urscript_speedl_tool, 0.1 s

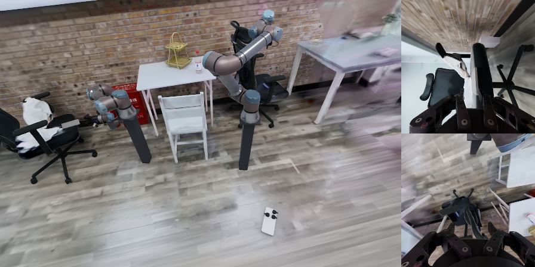R 451 579 1610, 8 87 49, -99 1 14, 88. L -1343 1194 1580, -99 0 -17, 0 100 0, 40. Camera 1671, -5 68 73, 100 7 0

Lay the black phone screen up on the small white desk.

speedl(in_tool([0.000, 0.000, 0.000, 0.00, 0.00, 0.00]), a=5) # right
rq_move(0) # right
speedl(in_tool([-0.001, 0.020, 0.074, 0.00, 0.00, 0.00]), a=5) # left
rq_move(139) # left
